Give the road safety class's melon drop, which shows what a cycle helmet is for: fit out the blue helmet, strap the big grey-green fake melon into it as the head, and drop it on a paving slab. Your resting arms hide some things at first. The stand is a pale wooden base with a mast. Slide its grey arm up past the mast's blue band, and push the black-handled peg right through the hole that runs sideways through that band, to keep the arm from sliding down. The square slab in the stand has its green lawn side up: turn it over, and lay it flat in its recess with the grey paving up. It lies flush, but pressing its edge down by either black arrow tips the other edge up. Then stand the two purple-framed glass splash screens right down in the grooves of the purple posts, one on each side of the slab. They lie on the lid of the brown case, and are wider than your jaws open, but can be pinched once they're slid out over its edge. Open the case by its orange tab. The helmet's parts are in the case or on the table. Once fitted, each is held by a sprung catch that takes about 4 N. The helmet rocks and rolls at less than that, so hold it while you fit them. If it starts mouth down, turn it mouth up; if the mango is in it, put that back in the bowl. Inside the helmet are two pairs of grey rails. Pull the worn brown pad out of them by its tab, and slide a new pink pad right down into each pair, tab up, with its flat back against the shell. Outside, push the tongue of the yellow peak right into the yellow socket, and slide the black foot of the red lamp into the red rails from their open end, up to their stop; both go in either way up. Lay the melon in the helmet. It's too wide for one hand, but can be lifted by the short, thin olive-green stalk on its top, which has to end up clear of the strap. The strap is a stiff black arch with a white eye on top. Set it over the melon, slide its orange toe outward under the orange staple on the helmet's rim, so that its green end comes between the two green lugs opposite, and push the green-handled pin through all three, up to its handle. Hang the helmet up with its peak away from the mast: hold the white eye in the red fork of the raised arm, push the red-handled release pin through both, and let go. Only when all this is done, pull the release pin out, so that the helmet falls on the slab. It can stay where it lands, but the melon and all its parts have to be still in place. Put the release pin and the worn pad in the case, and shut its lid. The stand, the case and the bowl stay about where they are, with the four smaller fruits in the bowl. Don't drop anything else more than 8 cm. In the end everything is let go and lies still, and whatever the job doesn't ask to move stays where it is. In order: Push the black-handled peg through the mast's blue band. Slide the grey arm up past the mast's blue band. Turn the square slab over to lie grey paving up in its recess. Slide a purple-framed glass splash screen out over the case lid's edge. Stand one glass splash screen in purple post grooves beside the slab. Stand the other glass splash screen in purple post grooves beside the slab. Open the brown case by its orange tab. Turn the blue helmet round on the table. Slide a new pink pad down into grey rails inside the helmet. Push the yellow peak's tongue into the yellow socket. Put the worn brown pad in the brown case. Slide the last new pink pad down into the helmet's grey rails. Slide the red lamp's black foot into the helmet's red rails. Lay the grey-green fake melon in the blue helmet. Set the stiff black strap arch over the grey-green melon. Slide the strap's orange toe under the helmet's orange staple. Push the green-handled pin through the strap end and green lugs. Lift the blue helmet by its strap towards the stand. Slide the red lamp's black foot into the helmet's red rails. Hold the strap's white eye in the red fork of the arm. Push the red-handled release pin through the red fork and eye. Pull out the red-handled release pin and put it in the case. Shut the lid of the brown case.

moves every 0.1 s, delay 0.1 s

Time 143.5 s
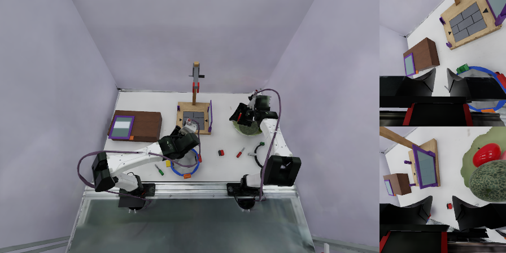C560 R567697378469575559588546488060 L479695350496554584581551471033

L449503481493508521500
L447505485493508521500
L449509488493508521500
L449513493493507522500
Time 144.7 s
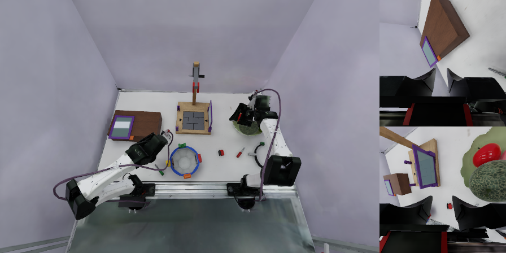C560 R567697378469575559588546488060 L436703346480561576546575452033

L465519510495510515500
L474513508497509512500
L478512510497511512500
L477513512496512512500
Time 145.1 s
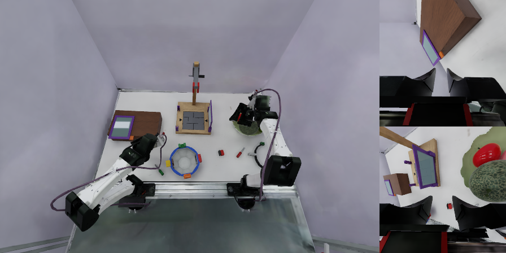C560 R567697378469575559588546488060 L425708347476562574536577447033

L468518513495511514500
L475513511497510511500
L478512513497512512500
L478511515498513512500
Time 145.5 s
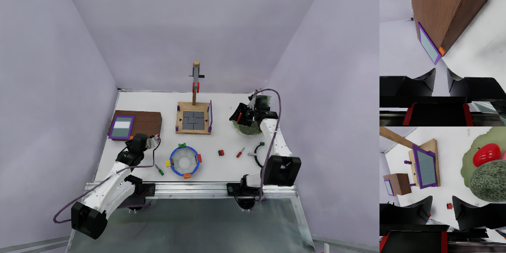C560 R567697378469575559588546488060 L414713349471564571525577442033

L472514515497513513500
L476511513498511511500
L483507515499512510500
L488505516500512509500
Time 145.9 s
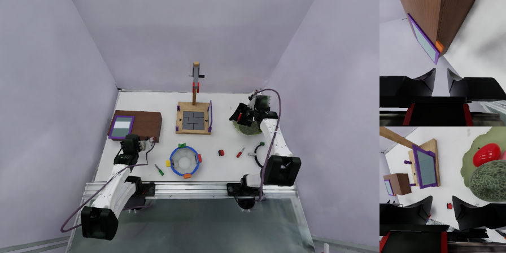C560 R567697378469575559588546488060 L404717350467564570515576437033

L488507514500511508500
L488507511500509507500
L491505511500509506500
L494504511500508505500
